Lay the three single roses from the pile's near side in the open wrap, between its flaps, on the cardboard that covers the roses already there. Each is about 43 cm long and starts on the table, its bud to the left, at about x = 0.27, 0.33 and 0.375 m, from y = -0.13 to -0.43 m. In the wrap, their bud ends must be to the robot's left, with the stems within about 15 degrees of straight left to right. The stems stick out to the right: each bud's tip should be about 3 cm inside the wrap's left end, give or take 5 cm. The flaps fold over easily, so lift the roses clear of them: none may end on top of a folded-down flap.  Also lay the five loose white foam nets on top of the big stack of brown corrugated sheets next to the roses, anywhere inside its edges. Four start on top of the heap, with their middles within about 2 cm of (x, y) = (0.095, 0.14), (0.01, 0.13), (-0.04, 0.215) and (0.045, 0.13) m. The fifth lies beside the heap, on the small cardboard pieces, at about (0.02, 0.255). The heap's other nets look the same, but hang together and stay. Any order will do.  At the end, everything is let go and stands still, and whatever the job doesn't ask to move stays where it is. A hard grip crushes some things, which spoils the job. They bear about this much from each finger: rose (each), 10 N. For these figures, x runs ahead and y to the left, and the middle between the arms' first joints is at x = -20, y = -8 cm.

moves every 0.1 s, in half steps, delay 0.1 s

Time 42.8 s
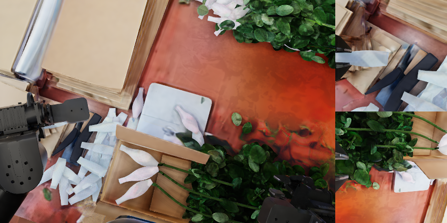C578 R558700252473587541529466590024e574671146 L422728289483598508518511402014e401680209

L515472558492534492500
L514472563493532489500
L512472565493532489500
L510474563494532491500e457456581
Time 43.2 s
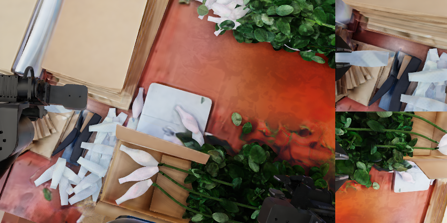C578 R558700252473587541529466590024e574671146 L426724300494600504492504400014e393676222

L510478562496528491500e456450579
L508484556495524495500
L513490559498512499500
L517490566e506478571
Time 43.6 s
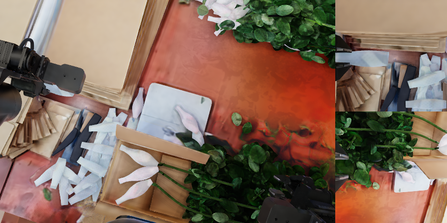C578 R558700252473587541529466590024e574671146 L428720312500600501474501403014e388669237

L520496563e506474571
L512498557
L513500542
L510508532
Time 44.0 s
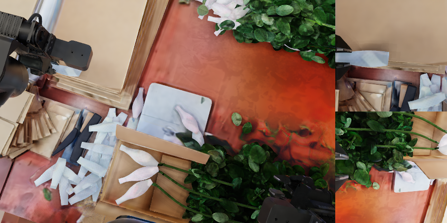C578 R558700252473587541529466590024e574671146 L432719323500600501474501404014e390666248

L508514523e499480529
L506516517e492476527
L497510513
L500512506
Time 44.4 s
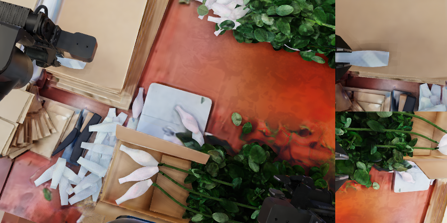C578 R558700252473587541529466590024e574671146 L433722328500600501473501404014e391664253

L500512502
L502512501e494486510
L500512502e491482513
L495510503
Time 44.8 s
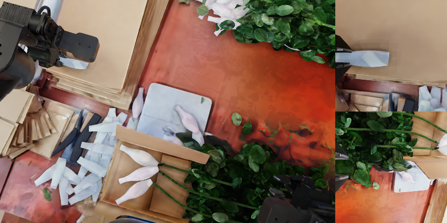C578 R558700252473587541529466590024e574671146 L434724329501600501473501404014e391663254

L498512500
L498508500
L500504500498500500512
L500502500498502500512e498492507
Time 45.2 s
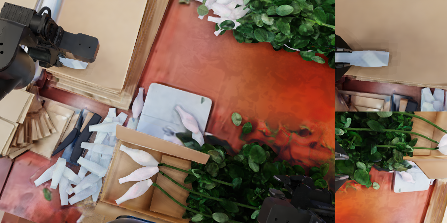C578 R558700252473587541529466590024e574671146 L433726329500600501474501404016e391662255

L500502500500502500508e495492505
hold
hold
hold
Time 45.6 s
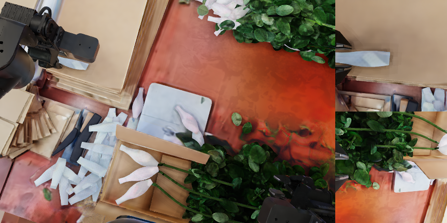C578 R558700252473587541529466590024e574671146 L433726329500600501473501404025e390661255

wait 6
L499478496
L496458493
L508460473499492490500
L521474453497486482500
L529492443497486480500e469488467
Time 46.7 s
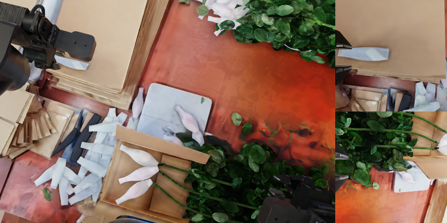C578 R558700252473587541529466590024e574671146 L435719325505600500477501403025e387659253

L531500443499486480500e471490466
L528504441499486482500
L532508438499484480500
L530512441497484480511
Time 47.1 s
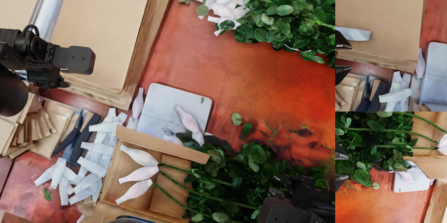C578 R558700252473587541529466590024e574671146 L442719314520598501488504401025e382659245

L530516441497484480511
L529520443499484480507
L528524441496484478500
L524526447495486481500
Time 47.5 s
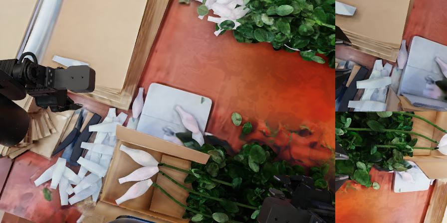C578 R558700252473587541529466590024e574671146 L449722302534594504500504400035e382664233

L518524456498488486500
L514520465499490488500
L507512480498496492500
L504510484499496496500
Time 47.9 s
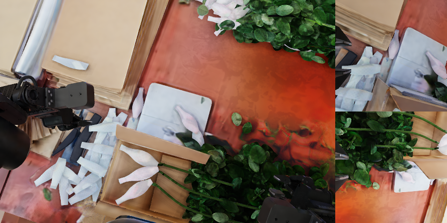C578 R558700252473587541529466590024e574671146 L453727294543590505508502400035e384668222

L507510486500494494500
L508510482499496494500
L503508487499496496500
L504506491501496496500
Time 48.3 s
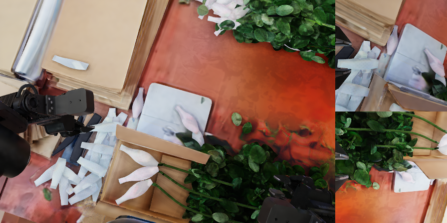C578 R558700252473587541529466590024e574671146 L454728291546588506511501401035e384669218

L504506491
L504506491499498496500
L504504493499498496500
L502506493501496496500
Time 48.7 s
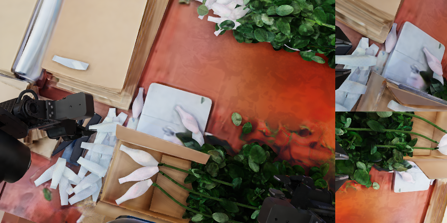C578 R558700252473587541529466590024e574671146 L455730289549587507513500401035e385670215

L501504496
L499502496
hold
hold
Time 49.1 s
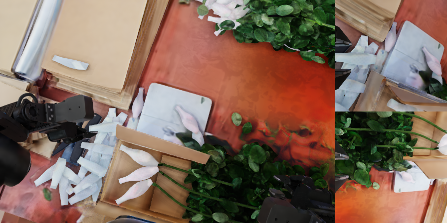C578 R558700252473587541529466590024e574671146 L455730289550586508514500401035e386670213

L511516501500508500500
L521534501500514500500
L520542499498510500500
L520538499
L521534501
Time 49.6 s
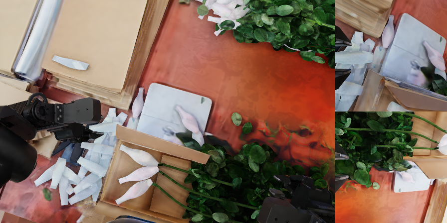C578 R558700252473587541529466590024e574671146 L459736289550586504508500400035e387672216

L518532499
L510518499500502500479
L504506499500502500479
L500502502500500500486
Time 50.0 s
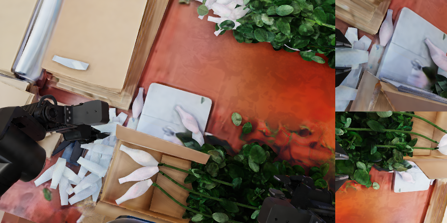C578 R558700252473587541529466590024e574671146 L462741289551586504508500400025e390674217

L500502500500500502494
L500502500500500502495
hold
hold
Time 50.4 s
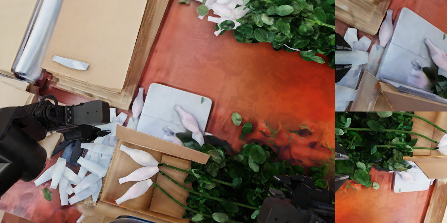C578 R558700252473587541529466590024e574671146 L462741289550586504507500400019e389674217

L495476503500500500506
L489452507
L485440512
L486440510
L491464506
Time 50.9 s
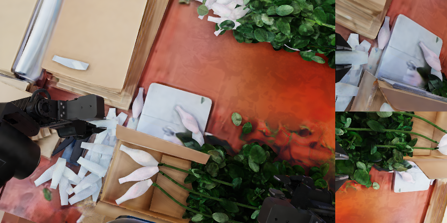C578 R558700252473587541529466590024e574671146 L460732290550586504507500400019e387672218

L497488503
hold
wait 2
L500484516500506500500
L500468533500512500500
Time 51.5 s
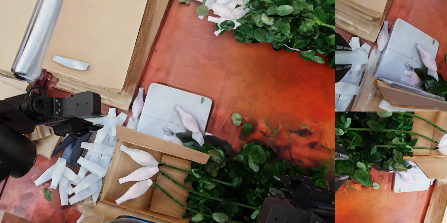C578 R558700252473587541529466590024e574671146 L459729291550586503507500400019e386671220

L502460557502516500500
L504462565502516500500
L504468571502516501500
L504474571502518501500
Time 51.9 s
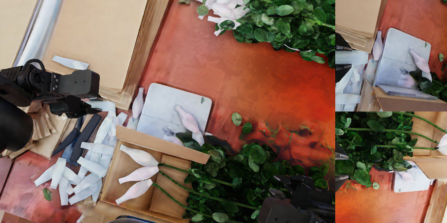C578 R558700252473587541529466590024e574671146 L460722301551586497495500400019e387669231

L504484573502518500500
L502492574500516500500
L504496571500514500500
L506498563502512500500
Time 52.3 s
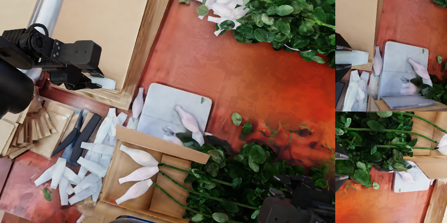C578 R558700252473587541529466590024e574671146 L460719315550586491483500402019e390668245

L503500545500508500500
L503504536500508500500
L504508532500508500500
L503510526500506500500
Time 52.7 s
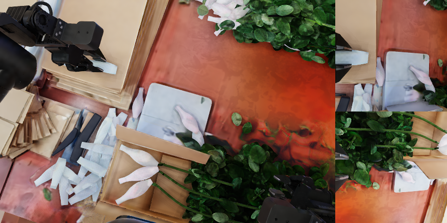C578 R558700252473587541529466590024e574671146 L461719324549586488476500403019e395667253

L502508522
L502512514
L503512505
L503512503
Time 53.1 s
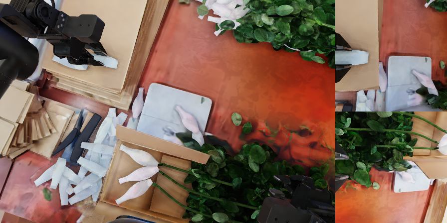C578 R558700252473587541529466590024e574671146 L461721327549586487474500403019e398667257

L503512505e500492508
L501512506e498492509
L499512504
L500508502
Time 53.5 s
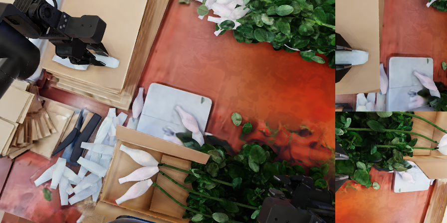C578 R558700252473587541529466590024e574671146 L461723328549586487474500403019e398666258

L502504501500502500517
L502502501500502500517
L502502500500502500512
hold
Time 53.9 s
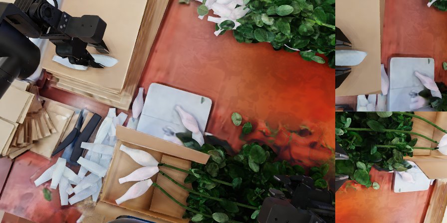C578 R558700252473587541529466590024e574671146 L461724329549586487474500403033e398666258

hold
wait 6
L497480497
L492460492
L489460472502498501500
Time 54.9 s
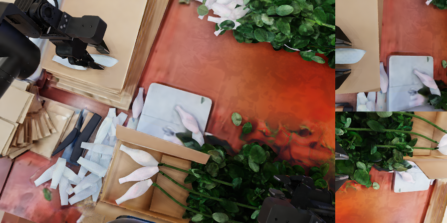C578 R558700252473587541529466590024e574671146 L461722328549586486473500404035e397666257

L488474452503496503500
L490492437
L489502435500498502500
L489508433499498504500
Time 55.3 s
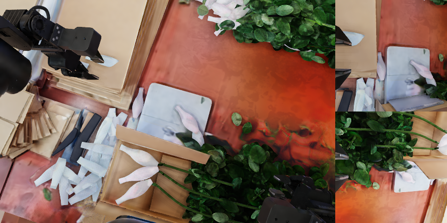C578 R558700252473587541529466590024e574671146 L459718318548587488475501403035e390664251

L491508432499498504500
L491510434500496502500
L489514435
L487518433501498504500
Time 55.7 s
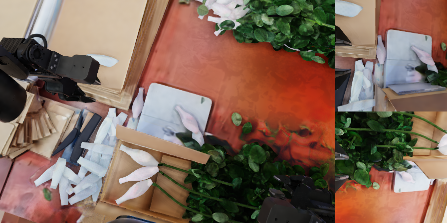C578 R558700252473587541529466590024e574671146 L457719305546588489476501403035e383662241

L488520435
L489520435499498504500
L486522437
L490522443500498502500
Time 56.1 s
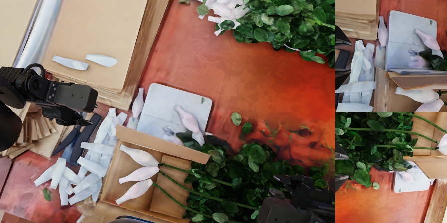C578 R558700252473587541529466590024e574671146 L455724292544589490478500402035e378660232

L490520451500496502500
L492516459
L495508479
L496506483500500502500
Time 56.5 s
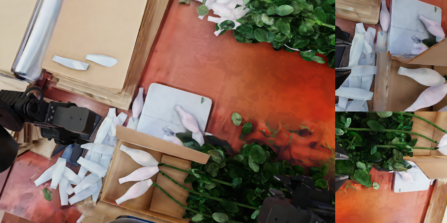C578 R558700252473587541529466590024e574671146 L453727283543590491479500402035e376658225

L496506484
L495506481
L497504486
L497504488500498502500
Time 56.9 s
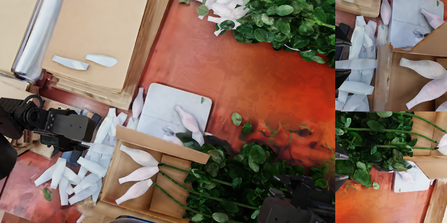C578 R558700252473587541529466590024e574671146 L453729280543590491479500402035e375657223

L498504490
L498502490
L498502492
L498502492
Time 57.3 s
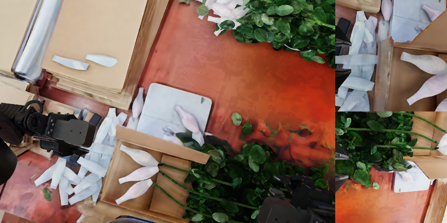C578 R558700252473587541529466590024e574671146 L452730278542590491480500402035e374657222

L499502496
hold
hold
hold
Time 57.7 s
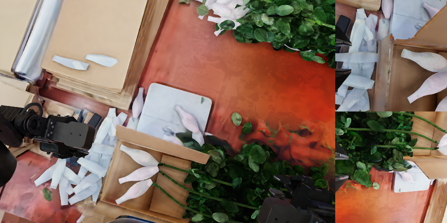C578 R558700252473587541529466590024e574671146 L452730277542590491480500402035e374657221

L508516498
L517534496502498500500
L520542491
L519538493
L517534496
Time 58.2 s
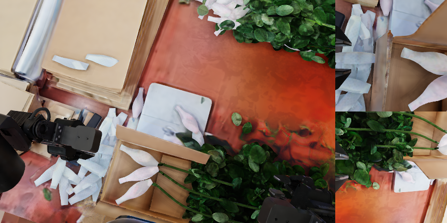C578 R558700252473587541529466590024e574671146 L455736276542590493481501402035e376660221

L517532496
L510518498500500500480
L504506499500500500480
L500500500500500500486
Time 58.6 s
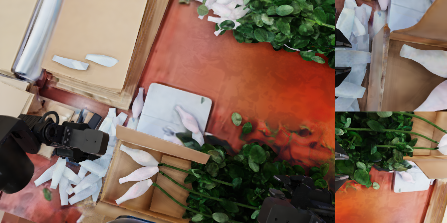C578 R558700252473587541529466590024e574671146 L457741275542590493481501402026e379663221

L500500500500500500494
L500500500500500500494
L500500500500500500494
L495476503500500500504
L489452507
L486440512
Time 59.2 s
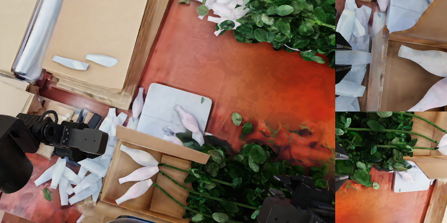C578 R558700252473587541529466590024e574671146 L457738276542590492481501402022e378662221

L486442510
L491466506
L497488503
hold
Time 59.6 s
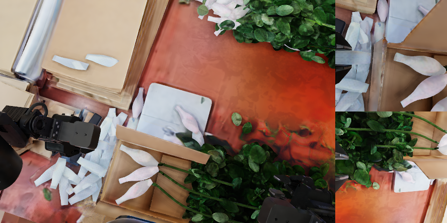C578 R558700252473587541529466590024e574671146 L455729277542590493481501402022e375658222

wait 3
L501492518
L503484536
L506478554
L510474562500502500500
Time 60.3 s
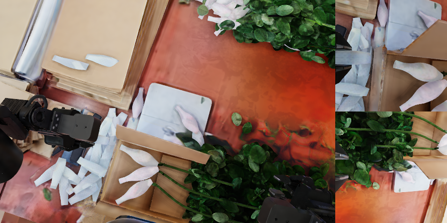C578 R558700252473587541529466590024e574671146 L455727282542590492481500402022e376659225

L511474567
L510474570502502501500
L511478567
L511482569502502500500
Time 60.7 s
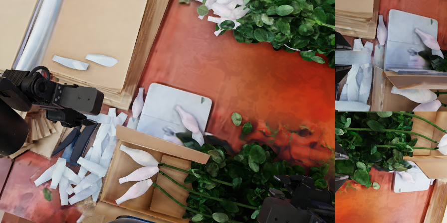C578 R558700252473587541529466590024e574671146 L457722294541591491479500402022e380661235

L511486569
L511486569500502500500
L511490569500504500500
L512494573
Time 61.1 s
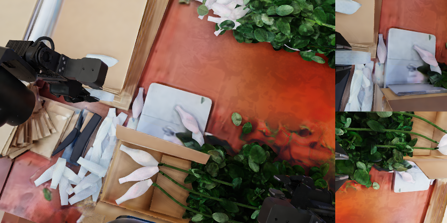C578 R558700252473587541529466590024e574671146 L459719307541591490478500403022e386663245

L512498571
L511498569502502500500
L511498569
L512498571500502500500
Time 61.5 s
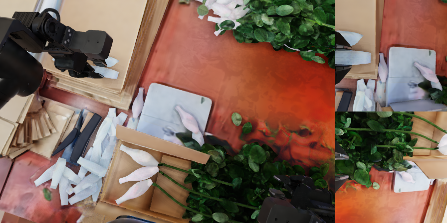C578 R558700252473587541529466590024e574671146 L461719320541590490476500403022e392665253

L511498567
L509498560500502500500
L507500544
L505506534
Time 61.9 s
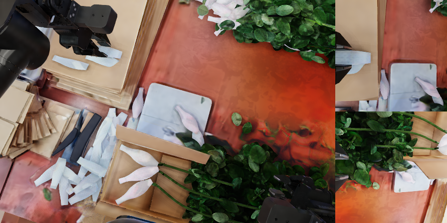C578 R558700252473587541529466590024e574671146 L463719334541590489475500403022e401664263

L505512528
L504512524500502500500
L505508519
L503510514
